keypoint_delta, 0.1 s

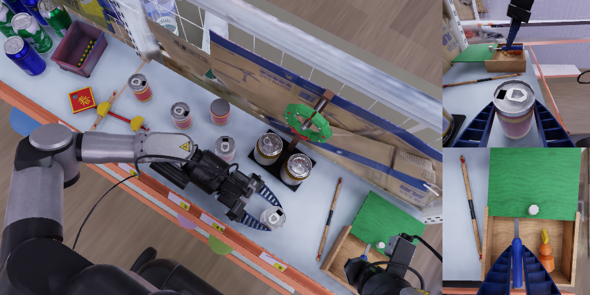R 322 780 -44, 17 94 30, 86 0 -50, 15. L 121 783 63, 81 23 -55, -56 -1 -83, 52. Camera 843, 0 96 29, 100 0 0

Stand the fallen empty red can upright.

R500500500513500492487500507 L500504500506500508494500492
